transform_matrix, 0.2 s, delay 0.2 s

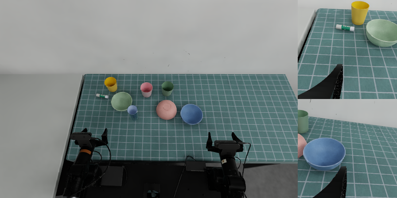R 177 -316 182, 93 -8 -36, -2 -99 17, 100. L 186 300 155, 88 -3 -47, 0 -100 6, 100. Camera -36 16 947, 46 2 -89, 3 -100 -1
right matrix: 0.372 -0.017 0.928 0.177 0.152 -0.985 -0.079 -0.316 0.916 0.171 -0.364 0.182; gripper: 0.100
left matrix: 0.470 -0.004 0.882 0.186 0.051 -0.998 -0.031 0.300 0.881 0.060 -0.469 0.155; gripper: 0.100

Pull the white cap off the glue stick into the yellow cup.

left matrix: 0.608 0.206 0.767 0.228 0.295 -0.955 0.022 0.313 0.737 0.213 -0.641 0.149; gripper: 0.099
